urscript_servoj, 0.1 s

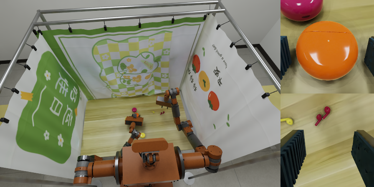R joints 148 -96 -100 -84 -1 136 30, 499 -211 185, 13 -8 -99, -35 -94 3, 40. L joints -83 -112 133 -98 42 63 -29, 507 53 22, 73 -17 -66, -20 -98 3, 61. Camera -118 41 1395, 54 -3 -84, -8 -100 -2
servoj([2.5843, -1.6713, -1.7375, -1.4696, -0.0088, 2.3700, 0.5184]) # right
rq_move(138) # right
servoj([-1.4500, -1.9478, 2.3233, -1.7152, 0.7257, 1.0920, -0.5029]) # left
rq_move(77) # left

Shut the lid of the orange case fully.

rq_move(139) # right
servoj([-1.4227, -1.9558, 2.3703, -1.8204, 0.7408, 1.1733, -0.4582]) # left
rq_move(76) # left
